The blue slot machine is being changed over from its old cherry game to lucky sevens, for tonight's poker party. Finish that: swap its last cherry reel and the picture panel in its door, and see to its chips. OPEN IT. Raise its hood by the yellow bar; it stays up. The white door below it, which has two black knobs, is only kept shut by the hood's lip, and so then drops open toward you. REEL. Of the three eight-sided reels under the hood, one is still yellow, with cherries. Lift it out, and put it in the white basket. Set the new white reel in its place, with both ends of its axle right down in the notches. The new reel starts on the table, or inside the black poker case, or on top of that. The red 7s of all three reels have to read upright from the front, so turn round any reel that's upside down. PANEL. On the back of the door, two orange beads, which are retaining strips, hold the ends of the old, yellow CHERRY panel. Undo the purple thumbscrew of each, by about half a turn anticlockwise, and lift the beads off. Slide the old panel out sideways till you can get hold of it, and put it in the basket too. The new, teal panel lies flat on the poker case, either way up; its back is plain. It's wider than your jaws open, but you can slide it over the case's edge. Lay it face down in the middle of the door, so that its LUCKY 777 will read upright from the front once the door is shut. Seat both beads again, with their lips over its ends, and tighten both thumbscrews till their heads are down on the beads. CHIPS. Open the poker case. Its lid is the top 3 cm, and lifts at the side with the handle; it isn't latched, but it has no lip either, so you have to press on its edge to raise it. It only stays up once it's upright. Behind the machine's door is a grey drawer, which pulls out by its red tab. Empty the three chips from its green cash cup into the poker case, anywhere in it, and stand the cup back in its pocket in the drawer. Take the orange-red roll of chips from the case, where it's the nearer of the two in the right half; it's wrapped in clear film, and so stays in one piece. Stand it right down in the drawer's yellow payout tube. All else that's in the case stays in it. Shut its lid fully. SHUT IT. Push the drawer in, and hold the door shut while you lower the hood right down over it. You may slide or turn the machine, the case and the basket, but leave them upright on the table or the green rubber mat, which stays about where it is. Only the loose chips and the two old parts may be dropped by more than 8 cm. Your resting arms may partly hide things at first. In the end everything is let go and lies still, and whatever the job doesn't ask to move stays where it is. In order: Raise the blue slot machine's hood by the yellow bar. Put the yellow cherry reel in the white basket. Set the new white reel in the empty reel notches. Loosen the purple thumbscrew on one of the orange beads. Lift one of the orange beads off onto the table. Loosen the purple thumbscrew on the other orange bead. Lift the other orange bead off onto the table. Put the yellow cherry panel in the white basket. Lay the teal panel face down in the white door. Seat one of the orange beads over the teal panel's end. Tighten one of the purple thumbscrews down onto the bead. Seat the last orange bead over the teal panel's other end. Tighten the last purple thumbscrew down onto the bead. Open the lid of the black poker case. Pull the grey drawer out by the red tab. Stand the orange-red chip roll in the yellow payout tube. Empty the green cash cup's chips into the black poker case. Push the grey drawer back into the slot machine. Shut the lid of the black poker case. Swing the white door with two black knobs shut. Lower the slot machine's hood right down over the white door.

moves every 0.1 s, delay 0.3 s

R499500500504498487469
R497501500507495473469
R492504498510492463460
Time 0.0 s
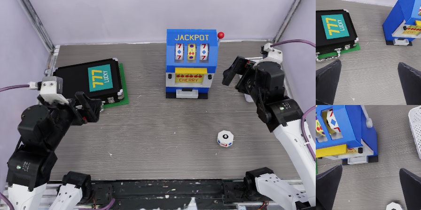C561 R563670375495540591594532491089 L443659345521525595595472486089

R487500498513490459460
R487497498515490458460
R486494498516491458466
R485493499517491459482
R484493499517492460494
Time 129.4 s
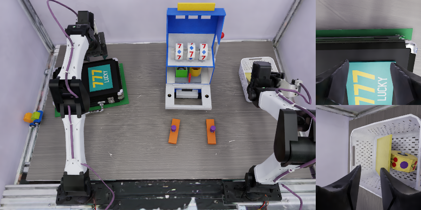C561 R608706398567546558503576436029 L426716432490587548598500519065

R503475497
R503485499
R503491499
R503492499
R503490500
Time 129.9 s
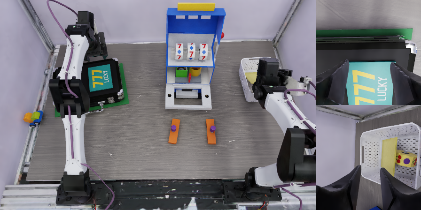C561 R609696393567546558503577436029 L426716432490587548598500519065

R503490501
R503490501
R502493500
R501496499
hold
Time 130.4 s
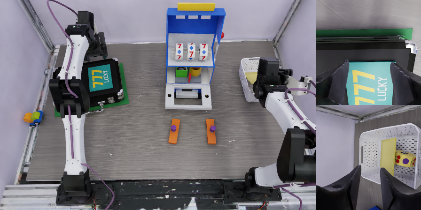C561 R609695393567547557503576435029 L426716432490587548598500519065

hold
hold
hold
L500505503501500500500
L500509506503499500500
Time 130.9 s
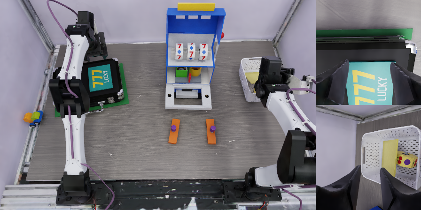C561 R609694393567546558503576435029 L426716432490587548598500519065

L500515506
L500520504
L500517503501499500500
L500514502
L500506503
L499506501
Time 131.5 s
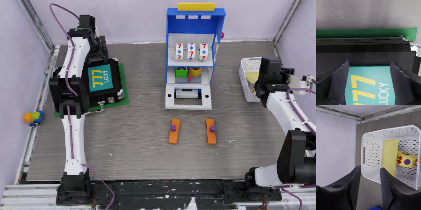C561 R609694393567546558503576435029 L426722432490588547598500519065

L502500499503499500500
L504499494504499500500
L507499484503499500500
L507499478503498500500
L509499475503498500500
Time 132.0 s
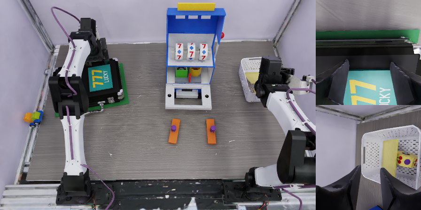C561 R609694393567546558503576435029 L426724432491587548598500519065

L510500475503498500500
L509501475
L508502475502498500500
L506504475501499500500
L506505477500499500500
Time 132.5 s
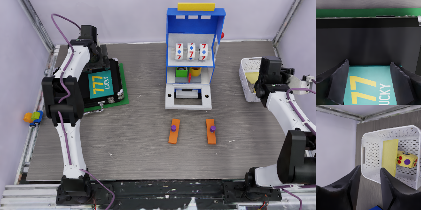C561 R609694393567546558503576435029 L428723422490587548598500520065

L504506486
L503505493
L502505499
L501506499
L501506498
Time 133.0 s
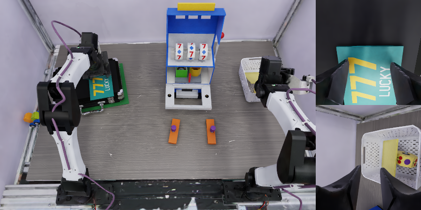C561 R609694393567546558503576435029 L430723412491587548598500519065

L501507498
L501505498
L501505498
L501505498
L501505498
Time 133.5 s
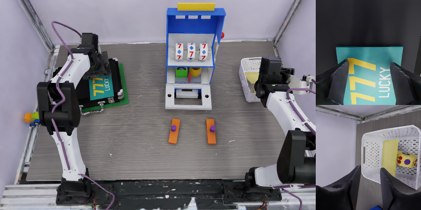C561 R609694393567546558503576435029 L430723412490587549598500520065

L501505498
L501505498
L501504498
L501504498
L501504498
L501504498
L501504498
L499498498497501500500
L498493498496502500500
L496491504497502500500
L494490512
L493490522
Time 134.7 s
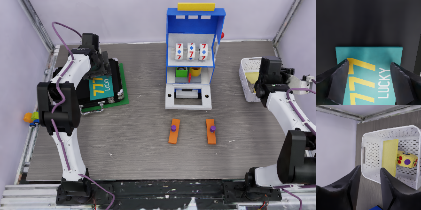C561 R609694393567546558503576435029 L430723412490587549598500521065

L492493526
L492494526
L491495526502501500500
L491498520
L491501515503501500500
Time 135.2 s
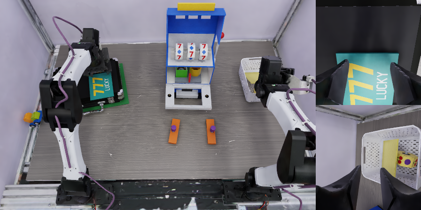C561 R609694393567546558503576435029 L430722416490588547598501520065

L492505509
L493508507502501500500
L493507507
L493505506
L494503503
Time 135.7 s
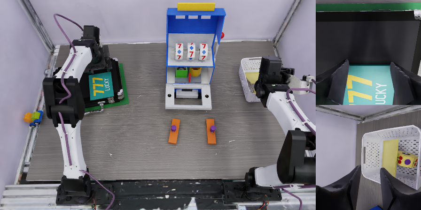C561 R609694393567546558503576435029 L430723420490588547598501520065

L496503499502501500500
L497503494
L498503489
L499503485
L499504481
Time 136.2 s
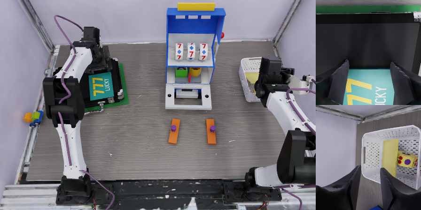C561 R609694393567546558503576435029 L430724421490586549598500520065

L499504480497500500500
L500504479496500499500
L501504478496500499500
L502505477495500499500
L501505480495500500500
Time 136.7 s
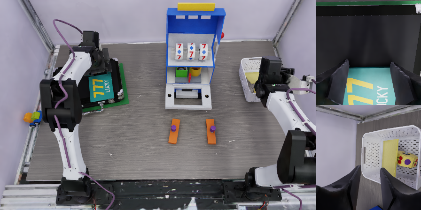C561 R609694393567546558503576435029 L430724418490585552598500520065

L500505485495500500500
L500504489496500500500
L500504490496501499500
L500504490496501499500
L500504489495501499500
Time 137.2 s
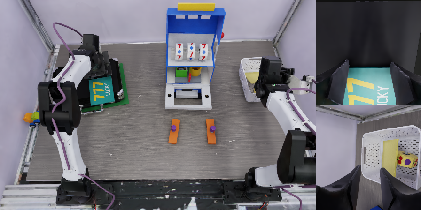C561 R609694393567546558503576435030 L430724414490585552598500520065

L499504490496500500500
L499504491496500500500
L499504492496500500500
L499504494497500500500
L499504495
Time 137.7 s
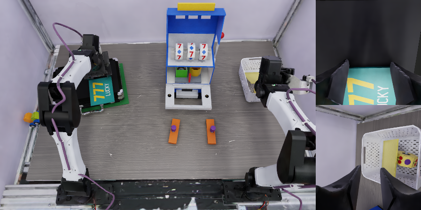C561 R609694393567546558503576435030 L430724413490585551598500520065

L499503497
L499503497
L499503498
L499503498
L499503498
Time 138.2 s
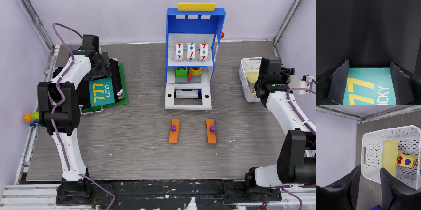C561 R609694393567546558503576435030 L430724412490586550598500520065

L500503498
L500503498
L500503498
L500503498
L500503498
L500503499
L500503499
L500503499
L500502499
L499491497497501501500
L498480495496502501500
L498469497498507503500
L498458505505512506500
L500448507514522510492
L500438505522531513492
L500432495526537516484
L503426495531541517484
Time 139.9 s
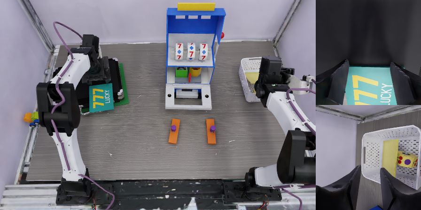C561 R609694393567546558503576435030 L430724405490592539599505514064

L505430500535542518484
L506439501535541519487
L506451497535540521492
L507457495535539522500
L509460493535539522500
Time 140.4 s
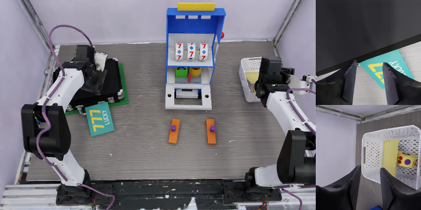C561 R609694393567546558503576435030 L429715387495588547594520472040

L510459493536539521500
L510457500537537520500
L510458505538535519500
L511461519539532519500
L512465529540530519500
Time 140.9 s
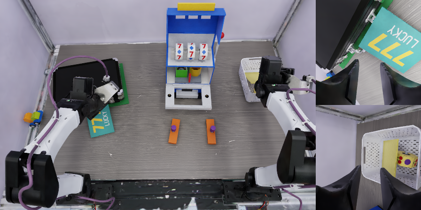C561 R609694393567546558503576435030 L429716368503580560564545437034

L512473538538526518500
L510476542537524516500
L508477539531517511500
L506477535526512506500
L505465535524506502500
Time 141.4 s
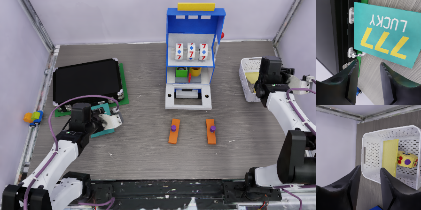C561 R609694393567546558503576435030 L430724361511570570526566429034

L504456536524504500500
L504452536523502498500
L504453534522501498500
L504456532520501497500
L504457531520501497500
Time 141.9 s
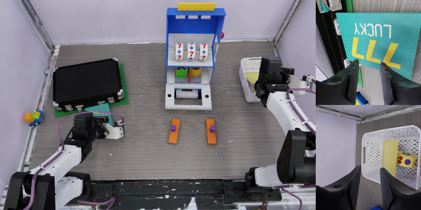C561 R609694393567546558503576435030 L431731362515568572510571430034

L504459529519500497500
L503462526517500498500
L503466523515500498500
L502472518512500498500
L501480512508500499500
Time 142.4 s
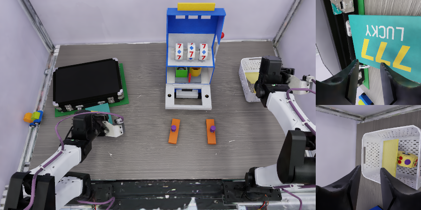C561 R609694393567546558503576435030 L431728365516563576510575435034

L500489506505500499500
L500495502
hold
L500502499
L500503498
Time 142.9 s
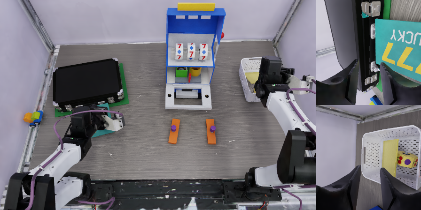C561 R609694393567546558503576435030 L432720370517554582511582444034

L500504498
L500504498
L500504498
L500504498
L500504498
L500504498
L500504498
L496513477494495501500
L492522457489490503500
L488524433488484504500
L486526419488481505500
L485522421492481504500
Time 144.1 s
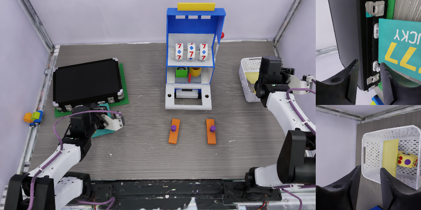C561 R609694393567546558503576435030 L432719369516553583512583445034

L482520427494480504500
L485519441494484504500
L488519453494487504500
L492513471497491504500
L498504486500495502500
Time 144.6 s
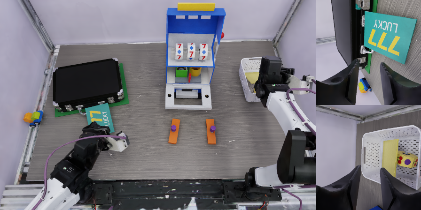C561 R609694393567546558503576435030 L437716349514547587519585451034

L499500504503496500500
L499500515503497501500
L493505518503495502500
L491515516500495504500
L494515509499498505500
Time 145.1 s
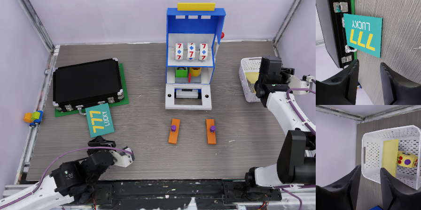C561 R609694393567546558503576435030 L442722337516553583517582445034

L498509505499500503500
L501503502
L501502501
L499503501
L498503500
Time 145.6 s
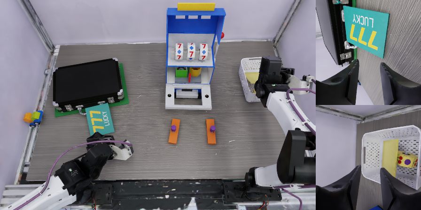C561 R609694393567546558503576435030 L439724342509553584519582446034

L498504500
L497504500
L498502500
hold
hold
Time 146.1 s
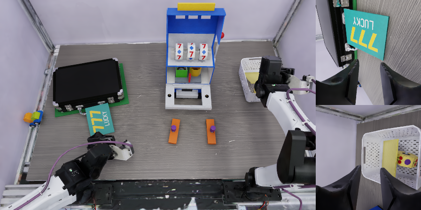C561 R609694393567546558503576435030 L439725342510553584518582446034

hold
hold
hold
L499489498499500501500
L499480497497501501500
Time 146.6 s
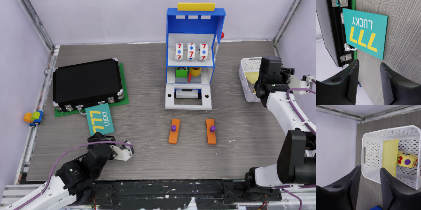C561 R609694393567546558503576435030 L439725342510553584517582446034

L503473499496501495500
L508468502495500487500
L508478506492498478500
L508488507489496471500
L505494509487493467500
L508493511488493463500
L510490514490493462500
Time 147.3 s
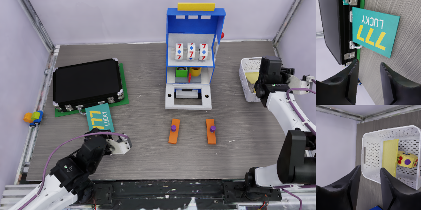C561 R609694393567546558503576435030 L439718343511554583525580445034

L510486517492493461500
L510483518495492460500
L510481520496492460500
L509480521498491461500
L508480522498491461500
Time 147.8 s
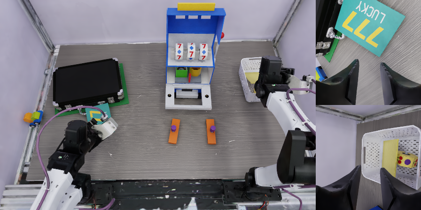C561 R609694393567546558503576435030 L431722347514565574565551444034

L506479523500491462500
L504478524501490462500
L503477525502490462500
L502476526502490462500
L500475526503490462500
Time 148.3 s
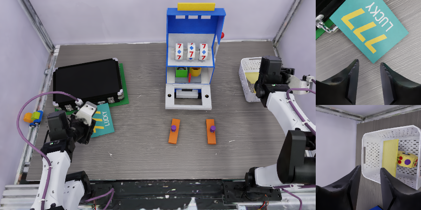C561 R609694393567546558503576435030 L427724351524566572590512459034

L499474526504491463500
L498474526505491463500
L496472527507491463500
L494472528508491463500
L492472527508491463500
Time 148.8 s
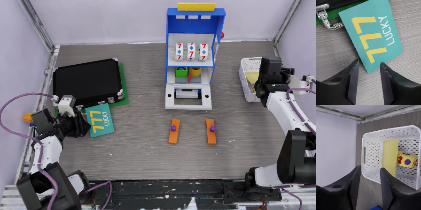C561 R609694393567546558503576435030 L423726356534559573593469481034

L491474526508493465500
L491476524508493467500
L493481520508495472500
L494484517508496477500
L497490512507499483500
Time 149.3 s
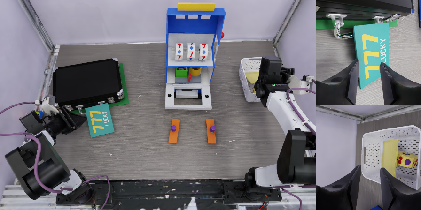C561 R609694393567546558503576435030 L418726363539543581574433500034

L501498506506501486500
L504503503505502491500
L505506500505503495500
L507507498504504496500
L507507498503505496500
